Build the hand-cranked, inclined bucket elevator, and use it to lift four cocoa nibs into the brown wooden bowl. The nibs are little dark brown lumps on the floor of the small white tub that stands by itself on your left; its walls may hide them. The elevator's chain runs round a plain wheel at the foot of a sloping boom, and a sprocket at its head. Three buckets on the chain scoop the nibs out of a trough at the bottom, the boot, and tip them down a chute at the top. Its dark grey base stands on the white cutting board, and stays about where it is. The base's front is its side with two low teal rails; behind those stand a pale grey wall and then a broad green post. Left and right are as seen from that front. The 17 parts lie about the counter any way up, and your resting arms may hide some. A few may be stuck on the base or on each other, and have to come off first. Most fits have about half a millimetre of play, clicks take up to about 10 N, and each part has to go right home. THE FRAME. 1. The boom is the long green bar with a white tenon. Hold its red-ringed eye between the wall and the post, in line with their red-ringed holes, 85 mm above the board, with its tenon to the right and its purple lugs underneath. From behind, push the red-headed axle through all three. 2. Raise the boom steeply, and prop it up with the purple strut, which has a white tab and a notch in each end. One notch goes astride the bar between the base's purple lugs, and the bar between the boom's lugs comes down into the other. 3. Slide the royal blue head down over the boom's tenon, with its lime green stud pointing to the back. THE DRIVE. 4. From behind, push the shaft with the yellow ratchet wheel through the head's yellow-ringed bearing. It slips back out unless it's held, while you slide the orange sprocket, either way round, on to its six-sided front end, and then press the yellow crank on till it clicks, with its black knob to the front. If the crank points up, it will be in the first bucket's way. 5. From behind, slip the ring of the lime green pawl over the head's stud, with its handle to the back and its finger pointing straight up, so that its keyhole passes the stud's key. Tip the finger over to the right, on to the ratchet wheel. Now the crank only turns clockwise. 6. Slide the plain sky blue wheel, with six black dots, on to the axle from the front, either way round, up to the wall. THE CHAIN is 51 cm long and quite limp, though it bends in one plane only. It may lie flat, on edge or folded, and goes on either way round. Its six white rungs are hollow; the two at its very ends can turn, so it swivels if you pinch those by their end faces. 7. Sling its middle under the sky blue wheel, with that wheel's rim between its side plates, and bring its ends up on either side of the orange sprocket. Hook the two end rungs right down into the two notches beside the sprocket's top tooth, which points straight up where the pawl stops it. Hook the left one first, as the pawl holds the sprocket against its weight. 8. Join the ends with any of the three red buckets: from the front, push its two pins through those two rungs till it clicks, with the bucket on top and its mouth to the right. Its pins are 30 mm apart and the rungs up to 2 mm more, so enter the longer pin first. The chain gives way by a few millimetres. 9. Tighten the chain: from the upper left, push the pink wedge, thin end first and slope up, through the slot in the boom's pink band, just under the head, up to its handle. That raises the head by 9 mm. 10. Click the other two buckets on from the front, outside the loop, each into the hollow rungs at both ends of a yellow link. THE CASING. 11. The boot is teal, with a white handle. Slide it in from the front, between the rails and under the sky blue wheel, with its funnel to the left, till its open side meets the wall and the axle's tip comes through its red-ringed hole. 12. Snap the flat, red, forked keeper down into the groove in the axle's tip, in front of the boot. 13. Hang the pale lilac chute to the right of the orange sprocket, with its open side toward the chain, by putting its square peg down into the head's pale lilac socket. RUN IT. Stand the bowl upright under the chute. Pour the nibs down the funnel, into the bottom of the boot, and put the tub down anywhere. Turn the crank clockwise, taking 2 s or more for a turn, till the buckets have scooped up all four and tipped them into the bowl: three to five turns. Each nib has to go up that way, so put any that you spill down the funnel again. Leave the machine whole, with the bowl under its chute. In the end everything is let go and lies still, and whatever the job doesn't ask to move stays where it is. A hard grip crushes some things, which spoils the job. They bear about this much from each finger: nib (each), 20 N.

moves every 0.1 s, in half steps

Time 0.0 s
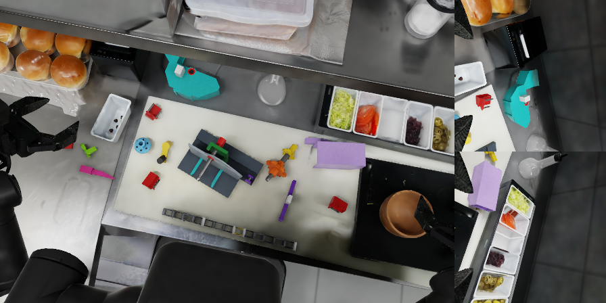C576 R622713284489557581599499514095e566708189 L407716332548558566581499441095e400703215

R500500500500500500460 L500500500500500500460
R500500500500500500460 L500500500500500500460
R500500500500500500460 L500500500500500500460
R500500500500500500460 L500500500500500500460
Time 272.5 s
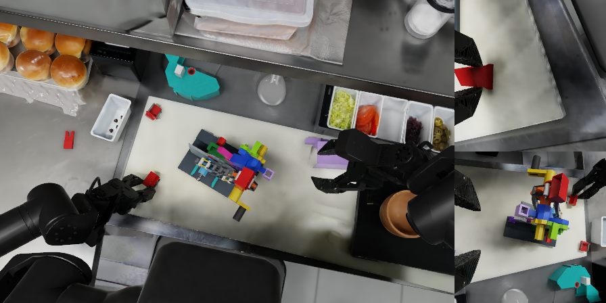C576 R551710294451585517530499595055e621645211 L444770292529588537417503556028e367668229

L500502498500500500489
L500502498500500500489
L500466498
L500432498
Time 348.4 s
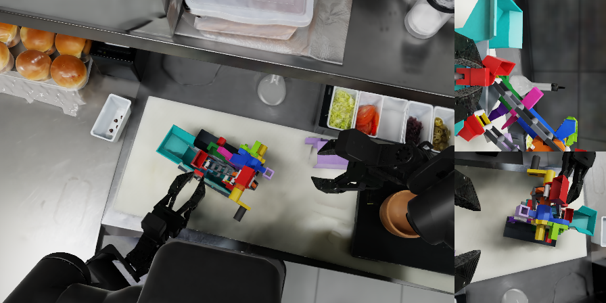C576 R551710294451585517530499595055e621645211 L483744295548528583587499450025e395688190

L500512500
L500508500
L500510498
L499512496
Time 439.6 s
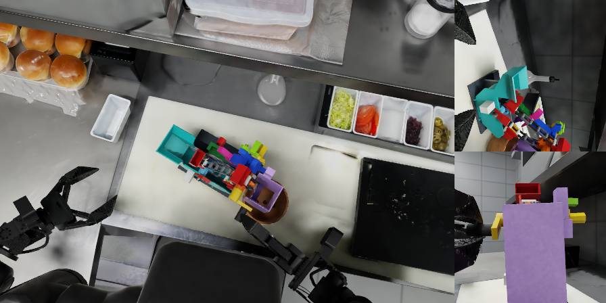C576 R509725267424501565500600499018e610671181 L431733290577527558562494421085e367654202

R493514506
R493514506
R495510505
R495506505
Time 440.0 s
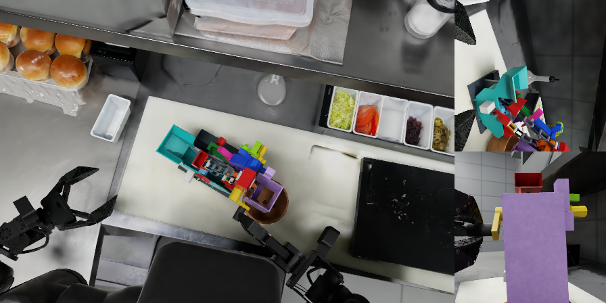C576 R508727267424501565500600500018e608673181 L431733290577527558562494421085e367654202

R493506506
R491506506
R491504506
R493504506
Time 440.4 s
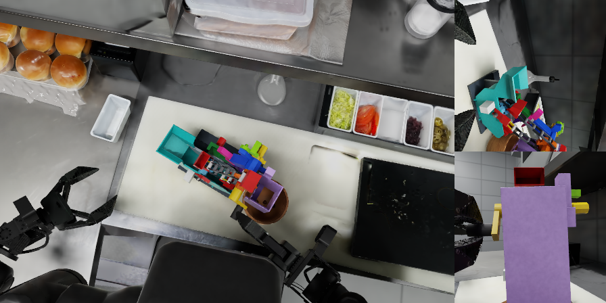C576 R506728268424501565500600499018e607675181 L431733290577527558562494421085e367654202

R493504506
R493504506
R491504506
R491504506
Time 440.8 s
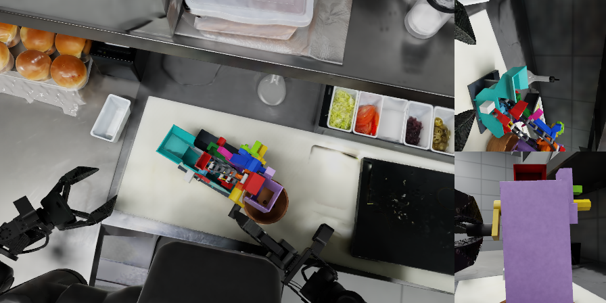C576 R505729269424501565500600499018e606677181 L431733290577527558562494421085e367654202

R493502506
R493504506
R493504506
R495502505
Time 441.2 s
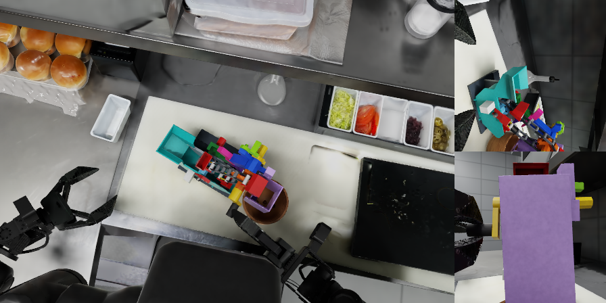C576 R504730270424501565500600499018e605678181 L431733290577527558562494421085e367654202

R498500502
hold
hold
R500500502500500500516
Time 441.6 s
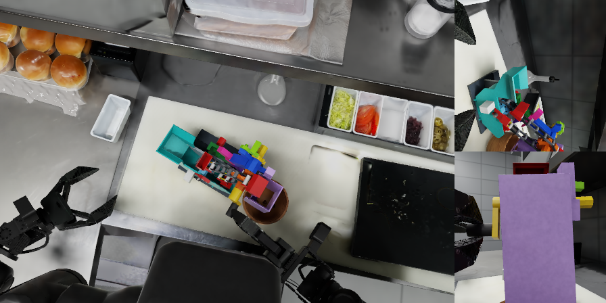C576 R504730270424501565500600499019e605679181 L431733290577527558562494421085e367654202

R500500502500500500516
R500500502500500500513
R500500502500500500506
hold
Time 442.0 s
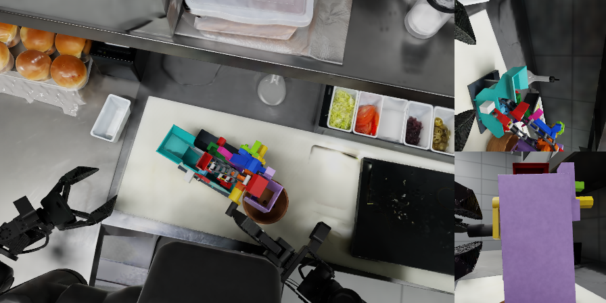C576 R504730270424501565500600500032e605678181 L431733290577527558562494421085e367654202

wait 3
R505500497
R510500492
R512500489
R512500491
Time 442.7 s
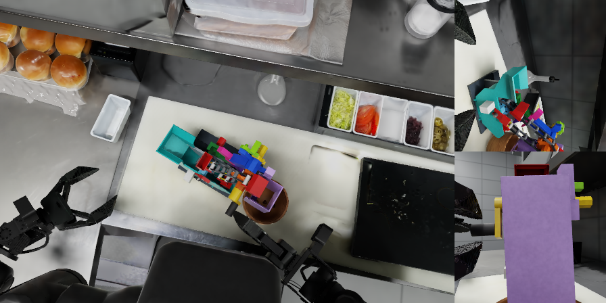C576 R505730268423501564500600499033e606677181 L431733290577527558562494421085e367654202

R512498491
R513498493
R511500493
R509500494
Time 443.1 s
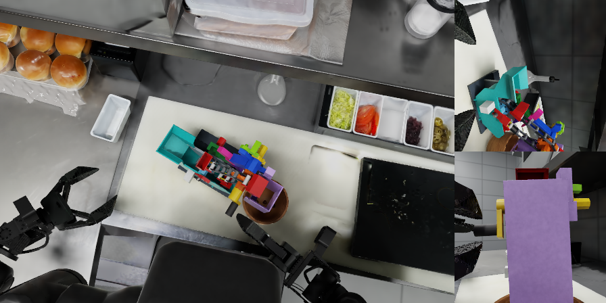C576 R507730267423501564500600499033e607676181 L431733290577527558562494421085e367654202

R509500494
R509500494
R509498494
R509498494
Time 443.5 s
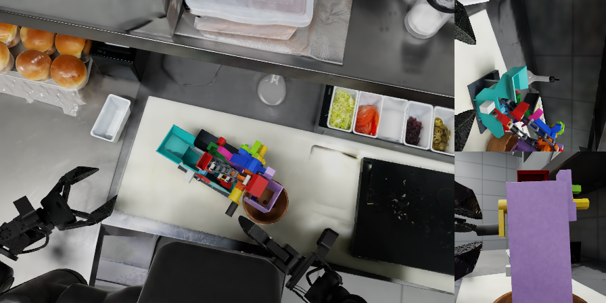C576 R508730266423501564500600499033e608674180 L431733290577527558562494421085e367654202

R511498493
R511498495
R509500496
R509498494
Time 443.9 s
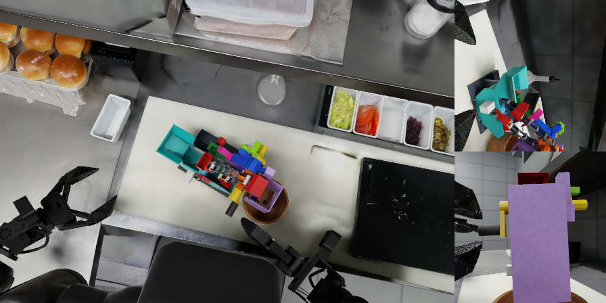C576 R509730265423501564500600499033e608673180 L431733290577527558562494421085e367654202

R507500496
R504500499
hold
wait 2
R502500502500500498500e504494501
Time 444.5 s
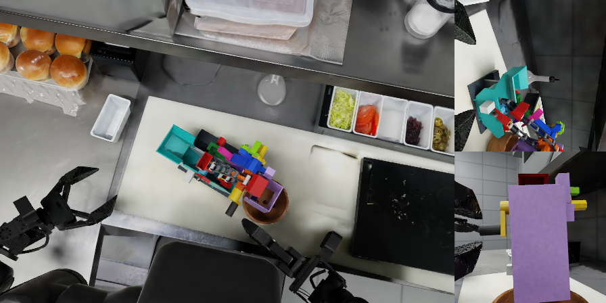C576 R510730264424501564500600499033e609672180 L431733290577527558562494421085e367654202

R502504502492498493500e510486506
R502510500485496487500e520472514
R503512497480492482500e527460521
R508516490474490477500e532448524
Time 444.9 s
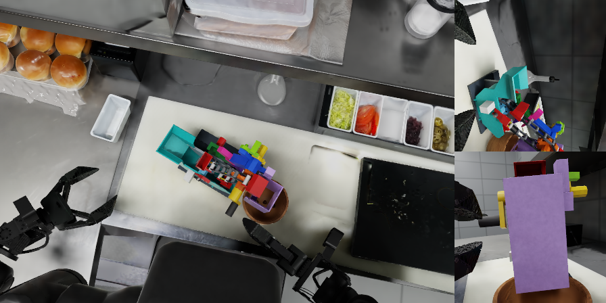C576 R511733264423517561511598486033e612666183 L431733290577527558562494421085e367654202

R514518479471486472500e534436525
R517518464466484469500e532426524
R524516452464486465500e529420522
R530512440466486465500e524416517
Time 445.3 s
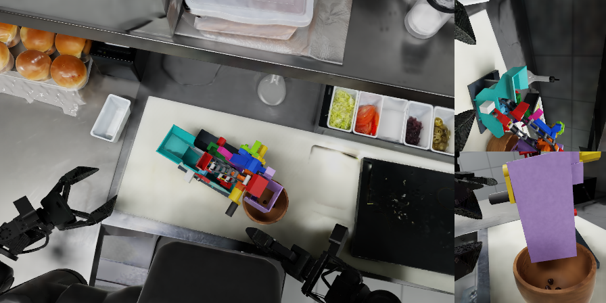C576 R514738256425549545535587464033e618653187 L431733290577527558562494421085e367654202

R536506431466484465500e517418513
R539502428468486466500e512420508
R539494434473488469500e507430503
R533494435474490475500e502440502
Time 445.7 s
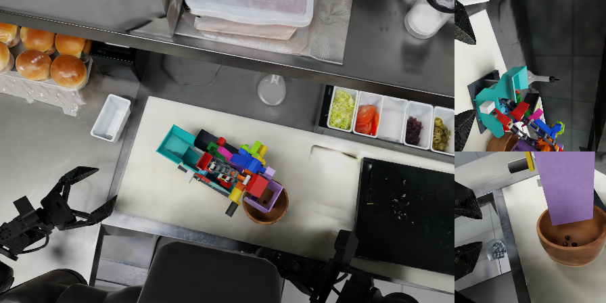C576 R522739241436573524556566450033e621639189 L431733290577527558562494421085e367654202

R525492447480492482500e500454500
R515496466489494488500e500472498
R508498488497498495500e500488498
R501498496
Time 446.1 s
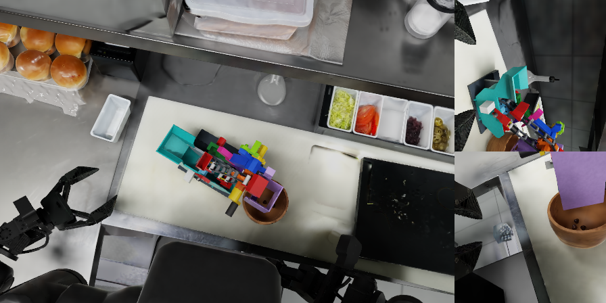C576 R524738235440579517562558448033e621634189 L431733290577527558562494421085e367654202

R502500500
hold
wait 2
R493494506
R487488513
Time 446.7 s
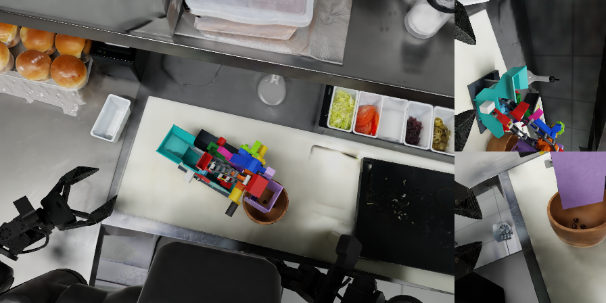C576 R524738236441579517562557447033e621634189 L431733290577527558562494421085e367654202

R478480519
R478480519
R478480519
R480482519
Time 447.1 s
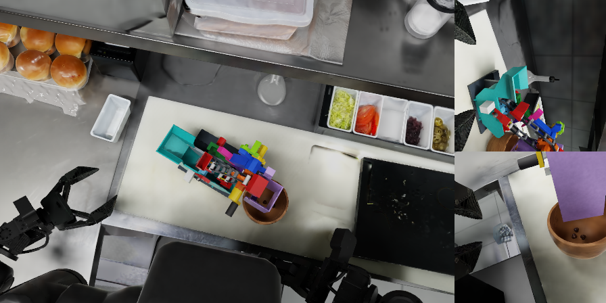C576 R520734239441579516562557447033e621637189 L431733290577527558562494421085e367654202

R487488513
R493494506
hold
hold
R490494508
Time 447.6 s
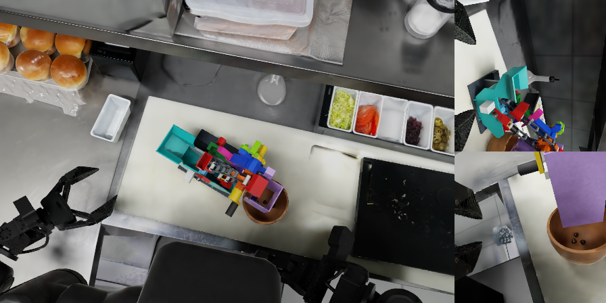C576 R519734240441579517562558447033e621639190 L431733290577527558562494421085e367654202

R481490515
R476486520
R479486517
R481486516
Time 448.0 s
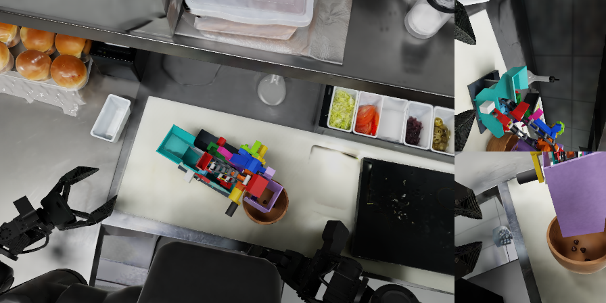C576 R516732243441579517562558447033e620644190 L431733290577527558562494421085e367654202

R483488514
R484490512
R486492511
R488492511
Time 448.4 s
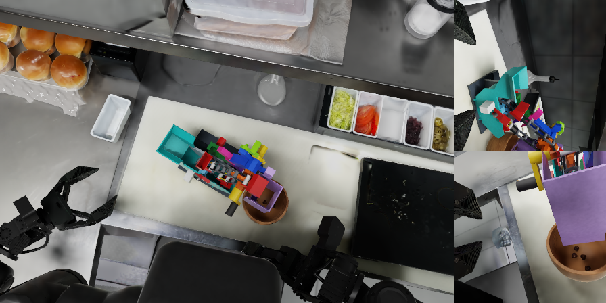C576 R513730245441579517562558447033e620647191 L431733290577527558562494421085e367654202

R488492511
R490492508
R490492508
R492494508
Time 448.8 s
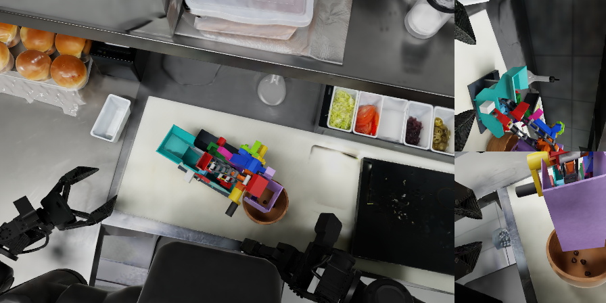C576 R511729246441579517562558447033e620650192 L431733290577527558562494421085e367654202

R492494508
R491494506
R491494506
R491494506
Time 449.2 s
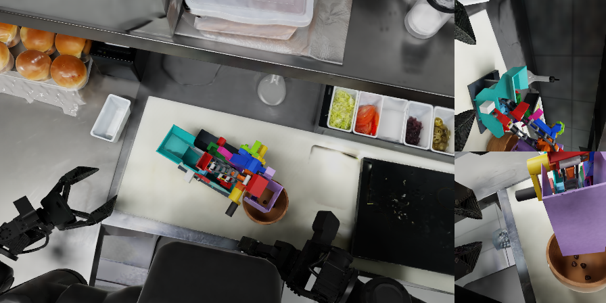C576 R510728247441579517562558447033e619653193 L431733290577527558562494421085e367654202

R492494508
R492494508
R492494508
R492494508
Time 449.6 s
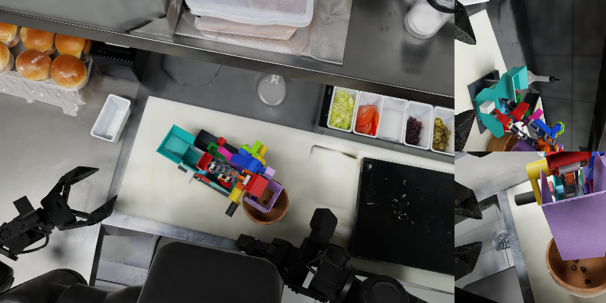C576 R509728249441579517562558447033e619655193 L431733290577527558562494421085e367654202

R491494506
R493496506
R497498503
hold
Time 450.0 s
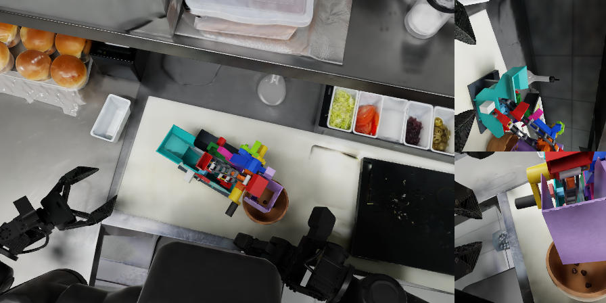C576 R508727249441579517562558447033e618656194 L431733290577527558562494421085e367654202

hold
hold
hold
hold
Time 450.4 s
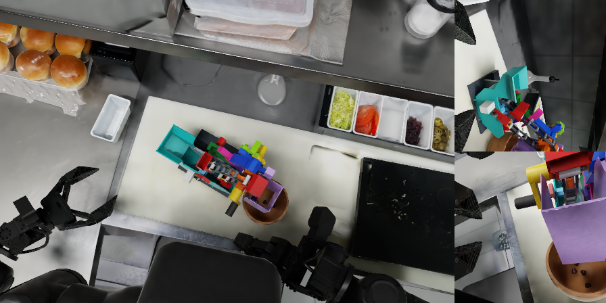C576 R508727249441579517562558447033e618656194 L431733290577527558562494421085e367654202

hold
hold
hold
hold
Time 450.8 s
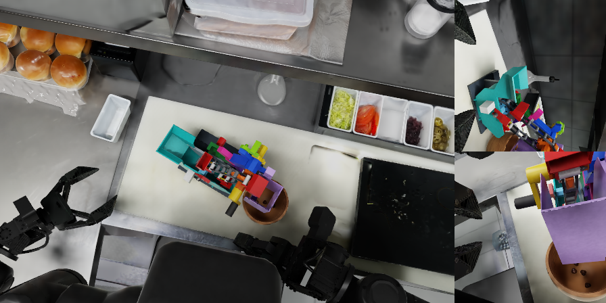C576 R508727249441579517562558447033e618656194 L431733290577527558562494421085e367654202

hold
hold
hold
hold
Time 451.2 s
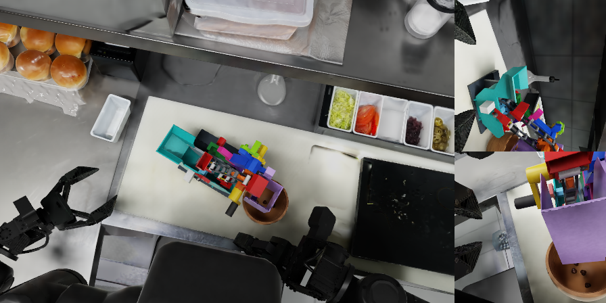C576 R508727249441579517562558447033e618656194 L431733290577527558562494421085e367654202

done
